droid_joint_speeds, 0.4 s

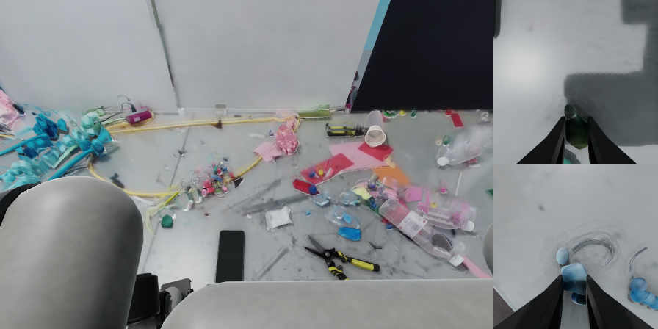R joints 13 106 -53 -96 24 -21 -11, 135 -476 19, 15 20 -97, 82 -57 0, 19. L joints -1 81 -64 -136 -8 44 -18, 204 196 19, 3 -15 -99, -98 -18 0, 18. Torso joints 686. Base. Camera 64 60 676, 69 0 -72, -1 -100 0

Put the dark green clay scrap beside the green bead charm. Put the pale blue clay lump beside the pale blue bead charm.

[-0.12, 0.21, -0.13, -0.27, 0.05, 0.00, 0.00, 0.52, -0.11, 0.15, -0.05, -0.19, 0.00, -0.02, -0.03, 0.49, 0.000, 0.000, 0.000, 0.000]
